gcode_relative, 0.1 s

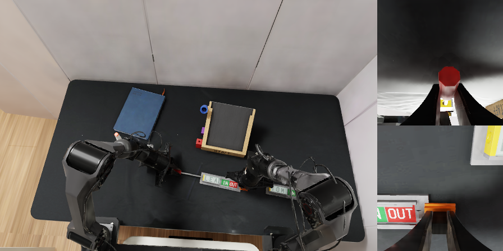R 202 -188 22, -9 1 -100, -17 -99 0, 13. L 243 71 23, -10 -62 -77, 99 -15 -1, 14. Camera -15 18 1012, 41 2 -91, 5 -100 1

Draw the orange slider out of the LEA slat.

T1 G91 G1 X0.0 Y0.0 Z0.0 A0.0 B0.0 C0.0 S0.0
T2 G91 G1 X-0.8 Y-2.0 Z-0.7 A0.0 B0.0 C0.0 S0.0
